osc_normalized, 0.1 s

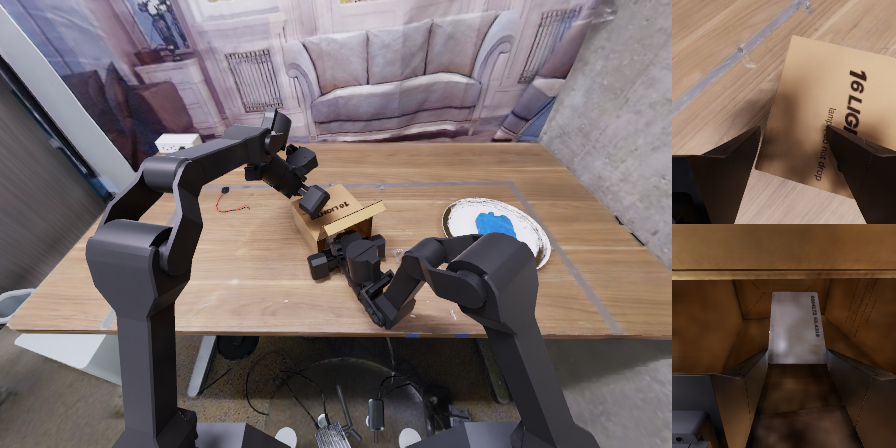R 443 27 18, 91 35 -23, 36 -93 0, 52. L 510 101 102, 37 -37 -85, -70 -71 0, 61. Camera 8 23 542, 69 1 -73, 0 -100 -1

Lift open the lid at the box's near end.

[0.000, 0.000, 0.000, 0.000, 0.000, 0.000, -0.46, 0.000, -0.001, -0.002, 0.000, 0.000, 0.000, -0.42]
